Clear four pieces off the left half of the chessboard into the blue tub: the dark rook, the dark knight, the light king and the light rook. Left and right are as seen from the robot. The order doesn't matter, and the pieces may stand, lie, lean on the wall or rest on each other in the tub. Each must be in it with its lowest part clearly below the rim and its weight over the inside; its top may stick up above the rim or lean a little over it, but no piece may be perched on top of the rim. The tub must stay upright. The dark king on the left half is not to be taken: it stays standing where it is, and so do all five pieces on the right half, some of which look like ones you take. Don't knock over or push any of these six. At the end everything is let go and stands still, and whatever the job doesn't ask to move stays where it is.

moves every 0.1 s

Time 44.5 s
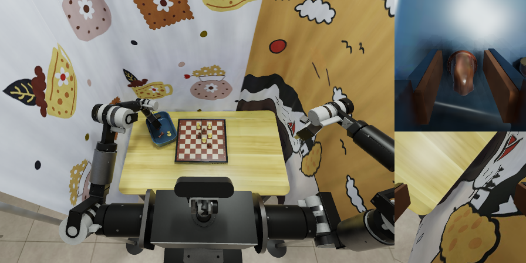C558 R615706379502596529576480562074e622610277 L429800451517598513562500422029e404669380

L500493500500500500509
L500487500500500500509
L500486501
L500486500
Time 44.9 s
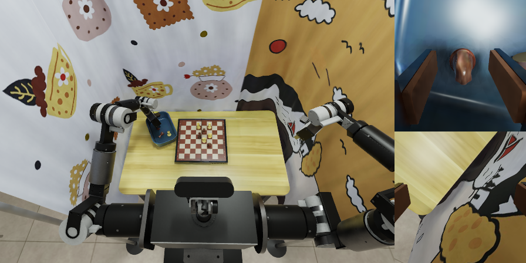C558 R615706379502596529576480562074e622610277 L428795451517598513562500421037e403666379

L500486500
L500491501e492495498
L500491500e491495499
L500487500
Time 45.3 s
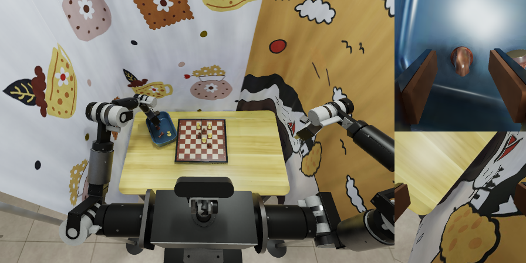C558 R615706379502596529576480562074e622610277 L428791451517598513562500422037e401663378

L500485501
L500486501
L500486500
L501490500
